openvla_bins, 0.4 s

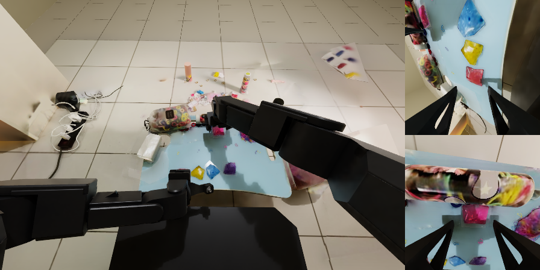R 71 -28 735, -1 48 88, 99 -12 8, 75. L -75 161 595, -3 -7 100, 1 100 7, 59. Base. Camera 646, 1 -52 -86

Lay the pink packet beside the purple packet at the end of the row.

128 128 128 128 128 128 194 130 125 123 129 129 128 154 128 128 128
